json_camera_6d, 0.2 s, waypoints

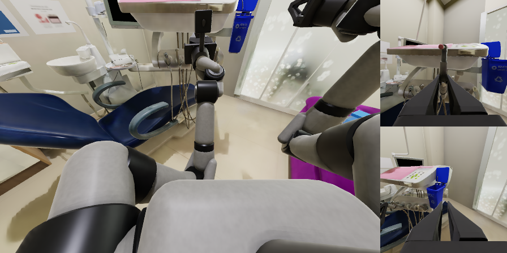R 306 -352 311, -25 -75 61, 97 -18 18, 11. L 23 -324 383, -10 -94 32, 99 -9 4, 17. Base. Camera 1017, 0 -70 -72
{"right": {"position": [0.306, -0.352, 0.311], "rotation": [0.025, -0.637, -0.770, 0.968, -0.178, 0.179], "gripper": 0.011}, "left": {"position": [0.023, -0.324, 0.383], "rotation": [0.006, -0.321, -0.947, 0.995, -0.094, 0.038], "gripper": 0.017}, "base": [0.000, 0.000, 0.000]}

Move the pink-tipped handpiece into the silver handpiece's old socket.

{"right": {"position": [0.306, -0.352, 0.311], "rotation": [0.025, -0.637, -0.770, 0.967, -0.179, 0.179], "gripper": 0.012}, "left": {"position": [0.013, -0.325, 0.386], "rotation": [0.012, -0.319, -0.948, 0.994, -0.096, 0.045], "gripper": 0.000}, "base": [0.000, 0.000, 0.000]}
